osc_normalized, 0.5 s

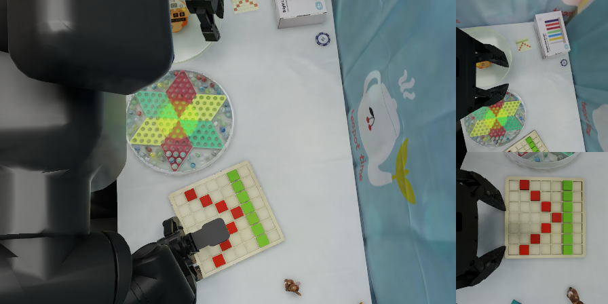R 84 -197 -12, 11 5 -99, 35 -94 -1, 94. L 190 310 141, 20 -4 -98, -19 -98 0, 49. Camera 178 -210 1092, 1 22 -98, 100 -7 0

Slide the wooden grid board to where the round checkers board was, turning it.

[0.266, 0.019, -0.002, 0.001, 0.003, 0.233, -0.98, 0.000, 0.000, 0.000, 0.000, 0.000, 0.000, -0.05]
